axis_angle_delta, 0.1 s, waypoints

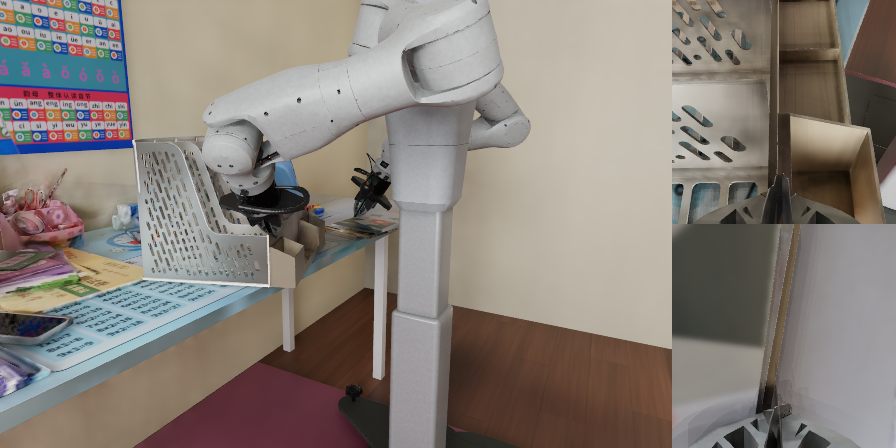R 282 -224 17, 55 -1 -83, 83 0 55, 0. L 165 323 99, 25 -63 -73, -93 -37 0, 4. Camera -359 982 306, 49 -84 -22, -86 -51 0

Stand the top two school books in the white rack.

right position: 0.1 0.1 2.5; rotation: 0.38 -0.57 0.73 5.5
left position: 0.0 0.0 0.0; rotation: -0.04 0.56 -0.83 0.6; gripper: 0.0
